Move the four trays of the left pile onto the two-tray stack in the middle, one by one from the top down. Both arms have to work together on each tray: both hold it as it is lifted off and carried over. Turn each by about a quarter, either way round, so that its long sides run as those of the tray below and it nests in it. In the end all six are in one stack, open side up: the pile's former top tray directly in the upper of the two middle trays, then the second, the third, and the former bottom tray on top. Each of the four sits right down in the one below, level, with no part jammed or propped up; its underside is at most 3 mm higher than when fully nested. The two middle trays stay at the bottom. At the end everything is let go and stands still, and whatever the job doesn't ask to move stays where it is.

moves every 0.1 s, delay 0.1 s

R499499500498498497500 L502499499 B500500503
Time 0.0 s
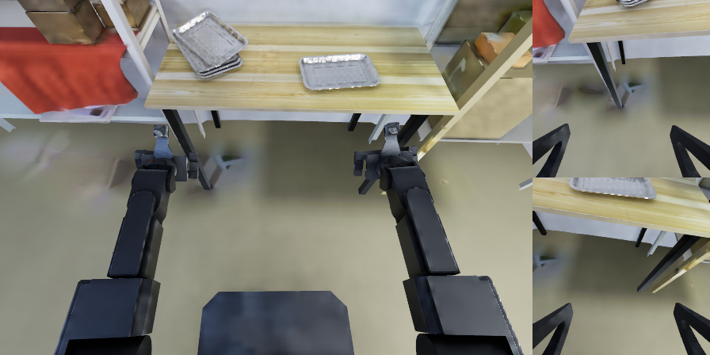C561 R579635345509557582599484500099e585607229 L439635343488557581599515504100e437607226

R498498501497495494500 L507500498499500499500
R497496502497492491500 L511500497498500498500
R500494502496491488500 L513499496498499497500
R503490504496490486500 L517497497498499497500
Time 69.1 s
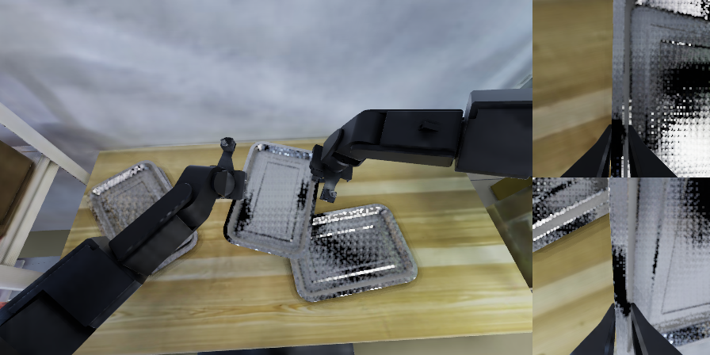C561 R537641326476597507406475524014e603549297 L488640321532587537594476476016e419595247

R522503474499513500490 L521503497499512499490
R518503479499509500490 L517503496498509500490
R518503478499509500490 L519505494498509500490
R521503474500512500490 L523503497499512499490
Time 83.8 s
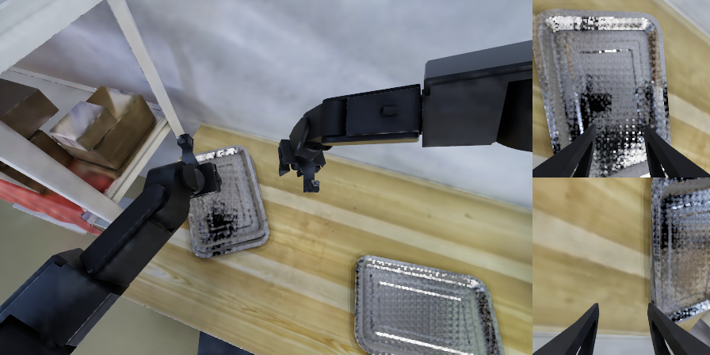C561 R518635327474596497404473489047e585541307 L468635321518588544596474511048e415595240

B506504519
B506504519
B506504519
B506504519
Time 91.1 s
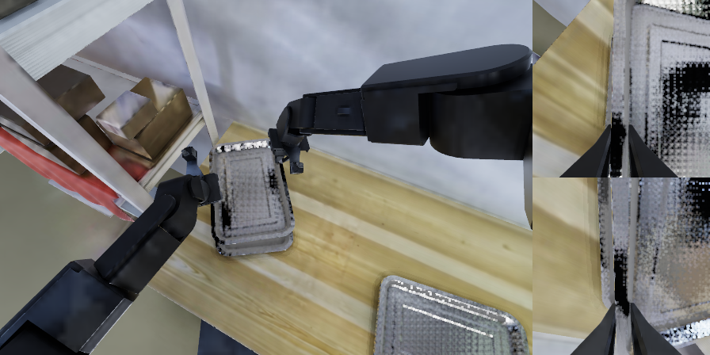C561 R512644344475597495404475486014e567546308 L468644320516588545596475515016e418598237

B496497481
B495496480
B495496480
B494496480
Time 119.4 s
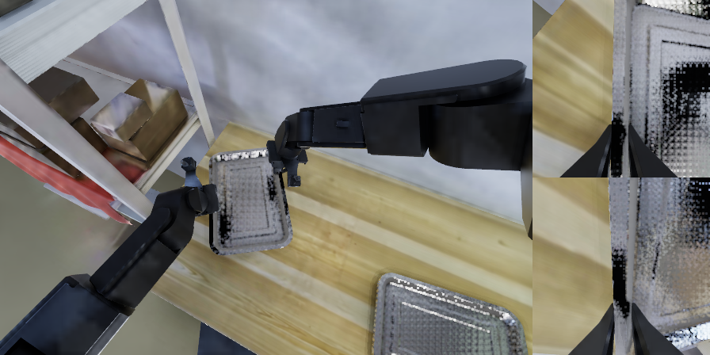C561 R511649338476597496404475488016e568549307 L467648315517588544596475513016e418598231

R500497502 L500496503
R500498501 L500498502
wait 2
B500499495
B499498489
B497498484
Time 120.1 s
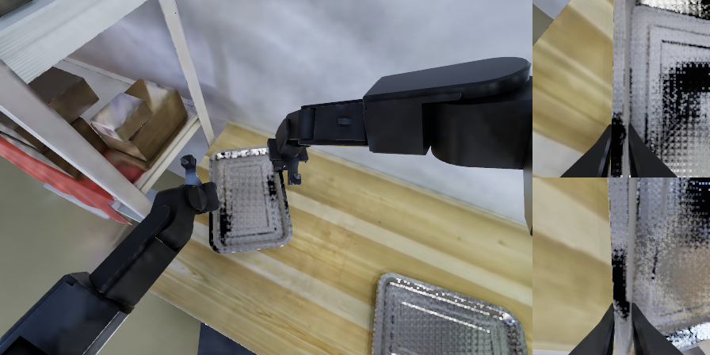C561 R511648338475597496404475488016e569549307 L467647316517588545596475512016e418598232

B496497481
B495496480
B494496480
B494496481
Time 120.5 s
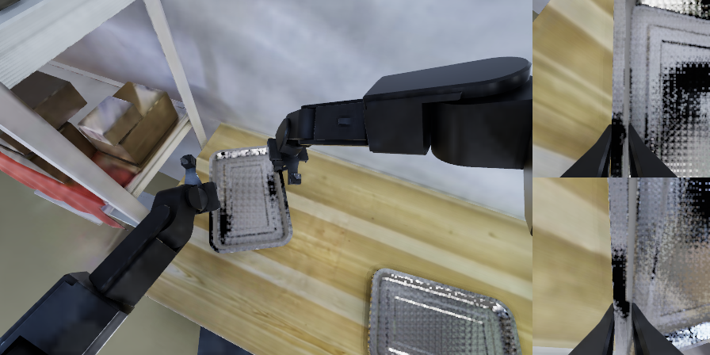C561 R511648338475597496404475488016e569549307 L467647316517588545596475512016e417598232

B493497481
B493497481
B493497481
B493496481
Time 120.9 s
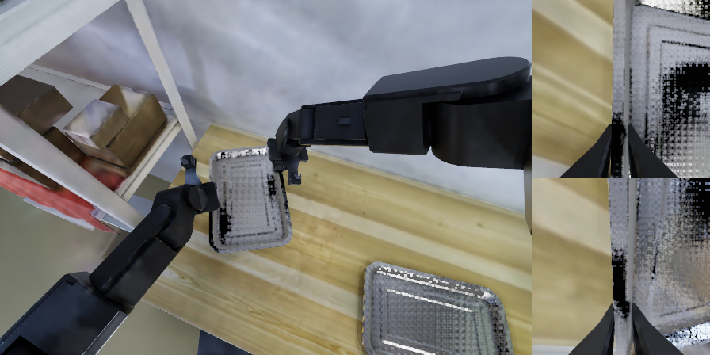C561 R511648338475597496404475488016e569549307 L467647316517588545596475512016e417598232

B494496480
B494496480
B493496480
B493496480
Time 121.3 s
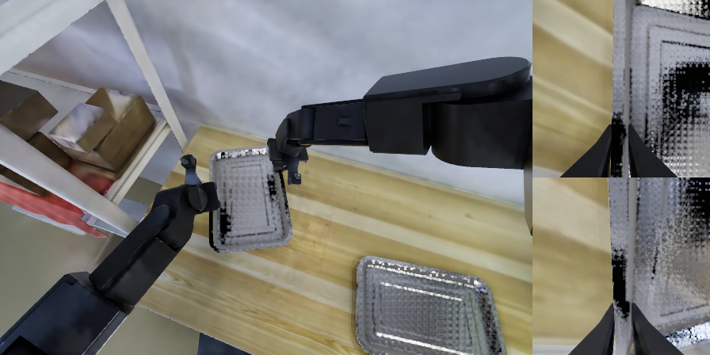C561 R511648338475597496404475488016e569549307 L467647316517588545596475512016e417598232

B493496481
B493497481
B493497481
B494497481
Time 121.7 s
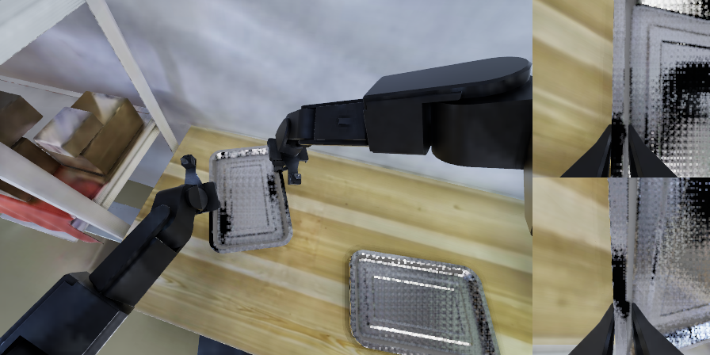C561 R511648338475597496404475488016e569549307 L467647316517588545596475512016e417598232

B494496481
B494496480
B493496480
B493496480
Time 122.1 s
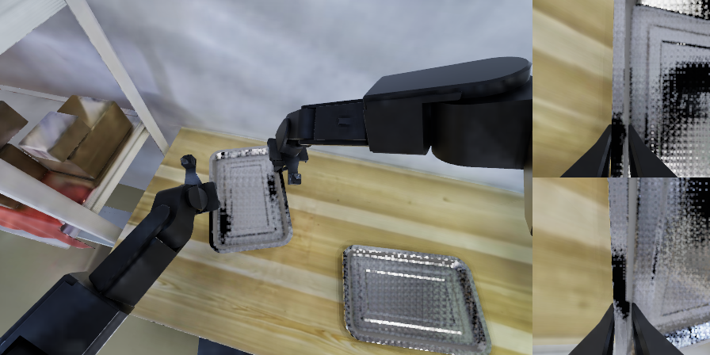C561 R511648338475597496404475488016e569549307 L467647316517588545596475512016e417598232

B493496480
B493496481
B493496481
B493496481
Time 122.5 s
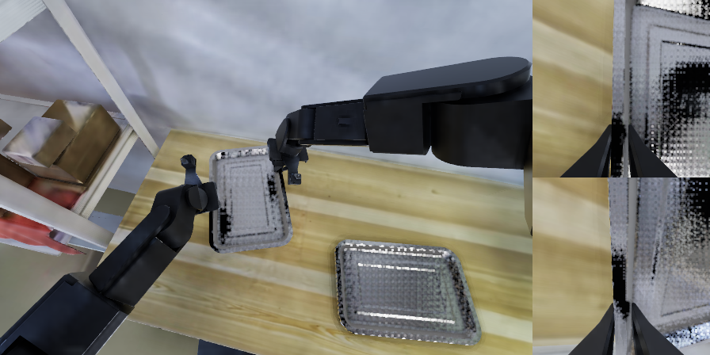C561 R511648338475597496404475488016e569549307 L467647316517588545596475512016e417598232

B494496481
B494496481
B494496480
B493496480
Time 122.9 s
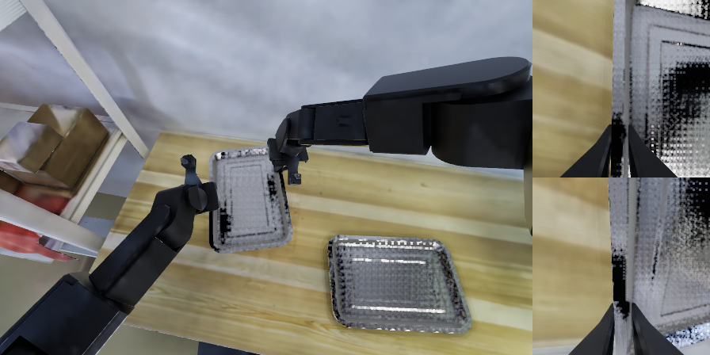C561 R511648338475597496404475488016e569549307 L467647316517588545596475512016e417598232

B493496480
B493496481
B493496481
B494496481
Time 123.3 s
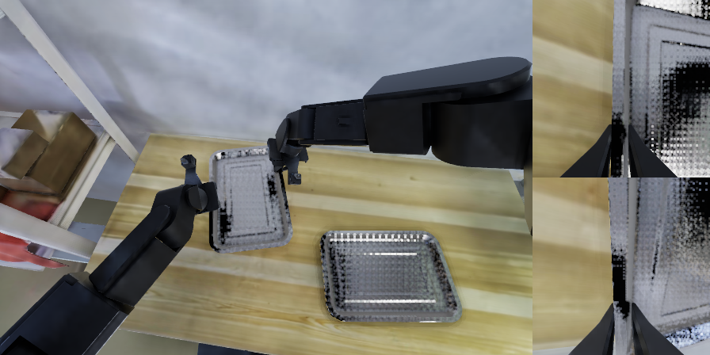C561 R511648338475597496404475488016e569549307 L467647316517588545596475512016e417598232

B494496481
B494496481
B494496480
B493496480
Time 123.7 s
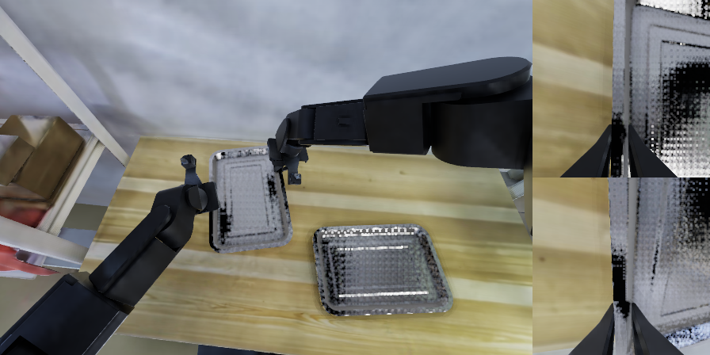C561 R511648338475597496404475488016e569549307 L467647316517588545596475512016e417598232

B493496480
B493496480
B493496481
B494496481
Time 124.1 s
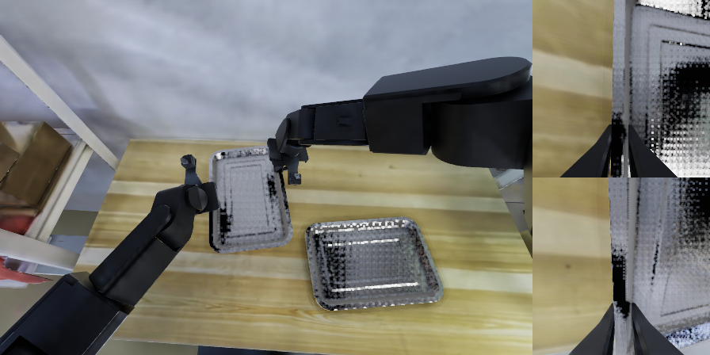C561 R511648338475597496404475488016e569549307 L467647316517588545596475512016e417598232

B494496481
B494496481
B494496481
B493496480
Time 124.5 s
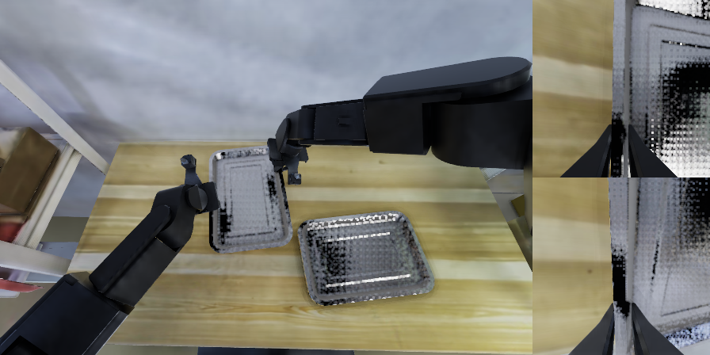C561 R511648338475597496404475488016e569549307 L467647316517588545596475512016e417598232

B493496480
B493496480
B494496480
B494496481
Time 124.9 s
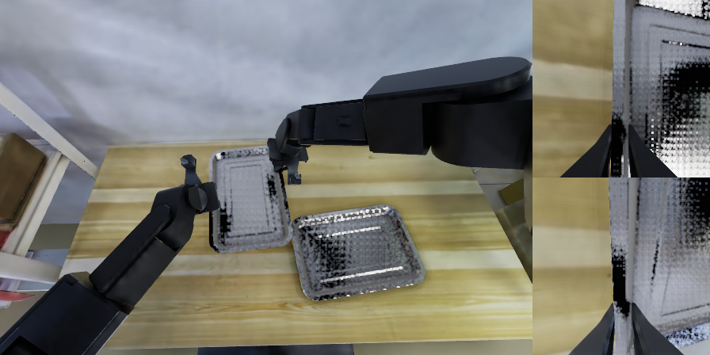C561 R511648338475597496404475488016e569549307 L467647316517588545596475512016e417598232

B494496481
B495496487
B496497492
hold
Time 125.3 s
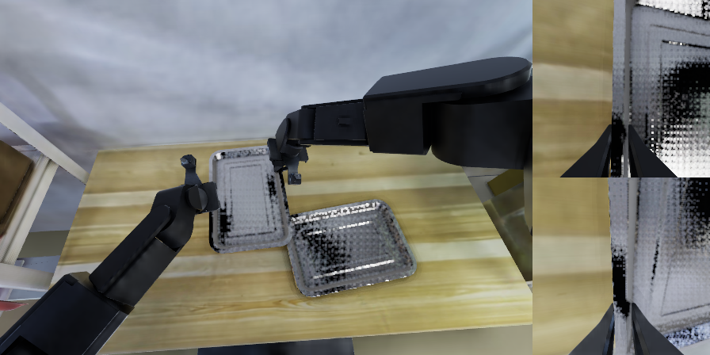C561 R511648338475597496404475488016e569549308 L467647316517588545596475512016e417598232

hold
hold
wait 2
R507500495500503500490 L505500500500503500490
R513500490500506500490 L509500500500506500490
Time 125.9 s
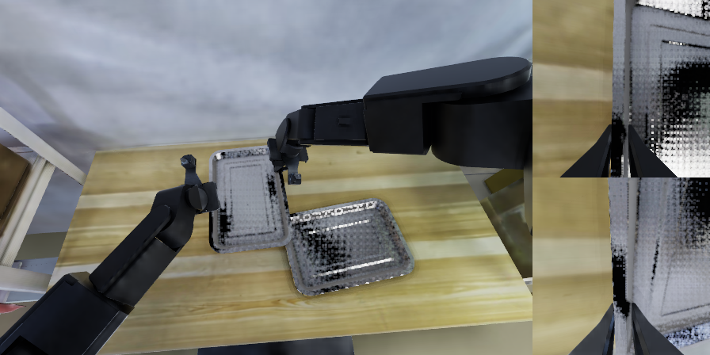C561 R511648338475597497404475489016e570549307 L467647316517588545596475512016e417598232

R522500484499510500490 L516500500500510500490
R527501481499512500490 L519501500499513500490
R530502477499513501490 L523503498499514500490
R530503475499514501490 L524503498499514500490
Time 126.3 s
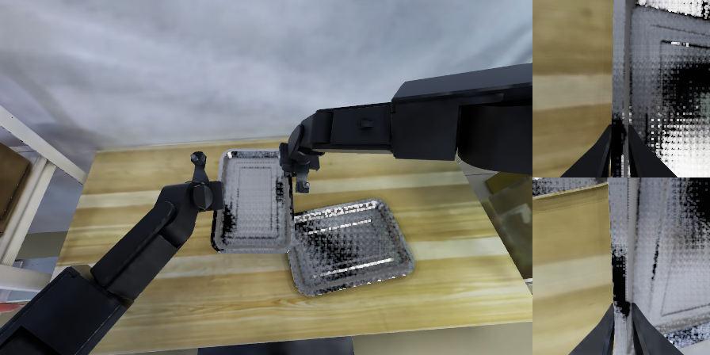C561 R520647333475597501403475503016e581549305 L473646317523587543597476497016e417597235

R520502482499509501490 L516503497498509500490
R519501483499509501490 L516503498498509499490
R525501480500512500490 L521501500499512499490
R519502484499509500490 L517502498499509500490
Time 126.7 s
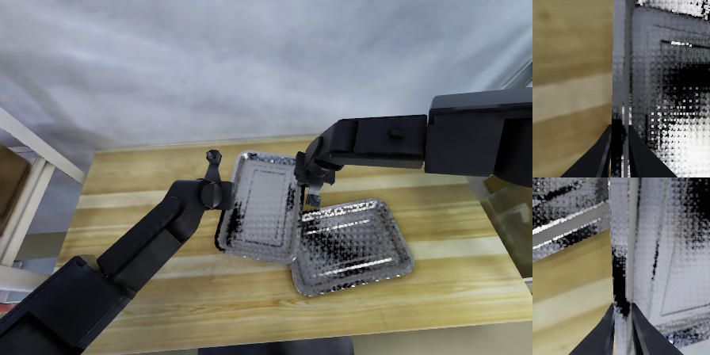C561 R529647325475597505405475518016e593552300 L480646317530587539595476482016e417596240

R521502482499509500490 L519503497499509500490
R526502479500513500490 L524503499499512500490
R521503482499509501490 L520502498498509499490
R521502482499509500490 L522503497498509499490
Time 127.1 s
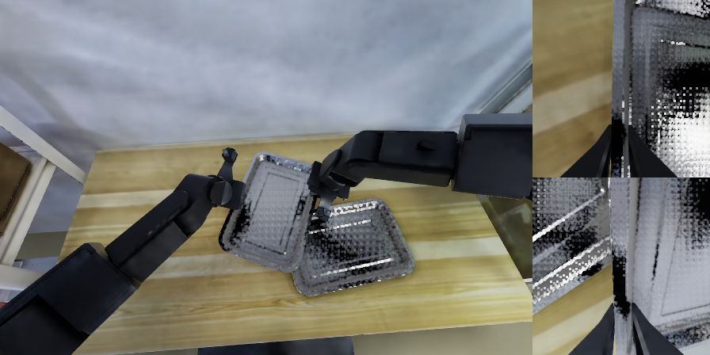C561 R537648318475597508409474531016e604556293 L487647317535587534592476468016e418595245

R524502478500513499490 L525502499499512500490
R519502483499509500490 L521502498499509500490
R520503482498509500490 L523503496499509499490
R523502478499513499490 L526502498499512499490
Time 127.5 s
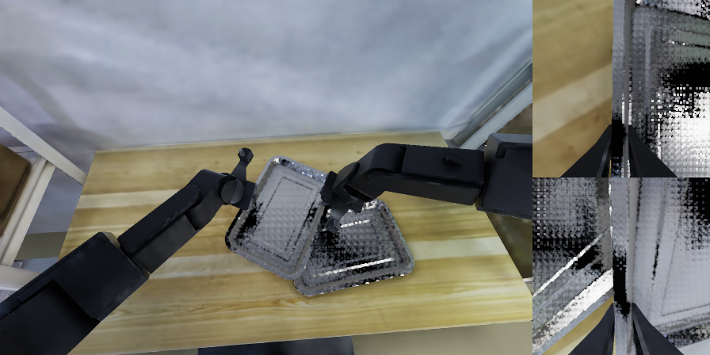C561 R543648311477597512414474544016e613559285 L494647317539588529586476456016e420594250

R528503472499516500490 L534503496499515499490
R529503472499516500490 L536503496499515499490
R528502473499515500490 L535502496498514500490e522501517
R527501474499515500490 L535502497499514500490e524501518
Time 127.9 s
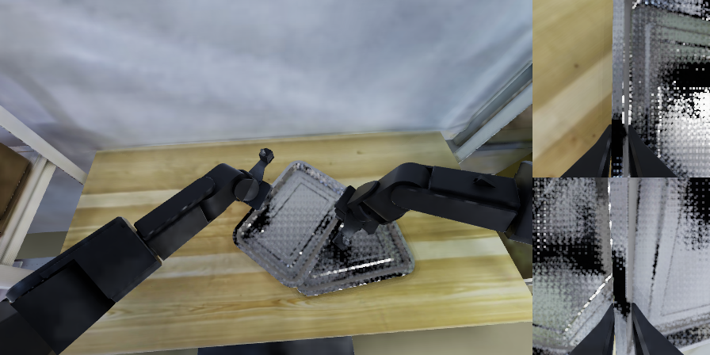C561 R552649301480597515425474561016e622562274 L505648317544588520575476439016e425594258

R526502474500515499490 L537502496499514499490
R524503473500516500490 L536502496499515500490
R523502474499515500490 L536502496499515500490
R524502474499515499490 L538502495499514500490
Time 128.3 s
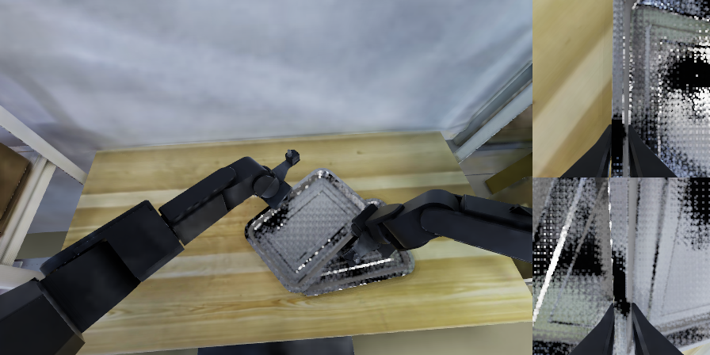C561 R561649291483597520440474576016e630563262 L519648316547588510560476424016e433593266

R523502474499515499490e516498467 L538502493499514500490
R522502473499515500490e515498467 L538503492499515500490
R520502474499515500490 L538502492499515500490
R521501477499514499490 L536502492498513500490
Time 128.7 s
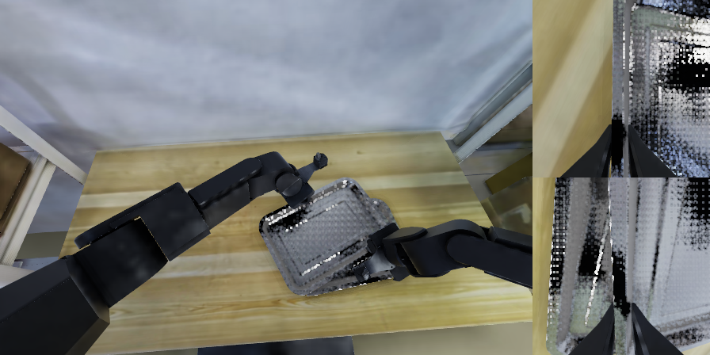C561 R568650280487597523458474587016e636563250 L532648315548588499543476413016e444590274

R514501485499509499490 L523502493498507500490
R512501487500507499490 L520503494499506499490
R510501487500508499490 L519502494499508499490
R513501487499508499490 L522501494499508500490
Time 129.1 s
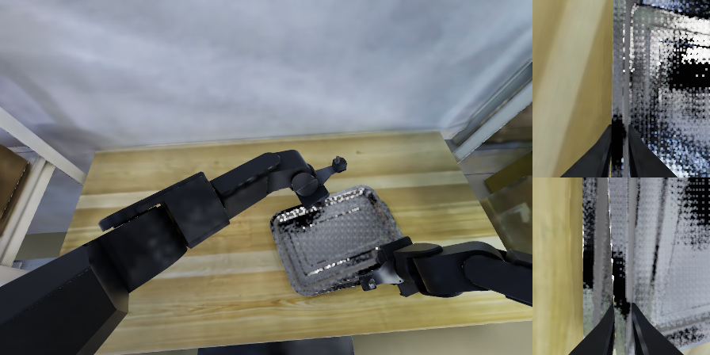C561 R572650274491597524470474592015e639562244 L541649313547588493531476408016e452588279

R511501493499505499490 L515500496499504500490
R509503493499504499490 L512502496499503500490
R508504493500504499490 L512503495499503500490
R509504493500504499490 L513503496499503500490
